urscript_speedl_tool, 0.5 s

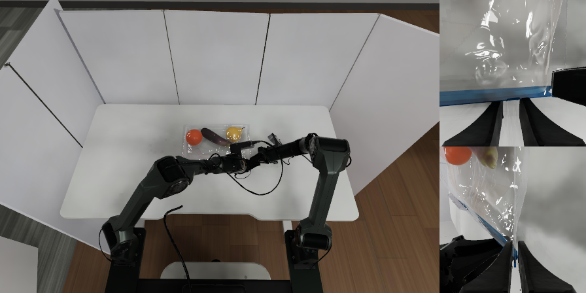R 148 940 529, -83 56 2, 55 82 12, 4. L 102 957 504, 24 88 40, 96 -28 2, 16. Camera 979, 0 84 54, 100 0 0

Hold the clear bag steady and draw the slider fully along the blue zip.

speedl(in_tool([-0.001, -0.001, 0.000, 0.00, 0.00, 0.00]), a=5) # right
rq_move(255) # right
speedl(in_tool([0.004, -0.057, -0.015, 0.02, 0.00, 0.01]), a=5) # left
rq_move(224) # left
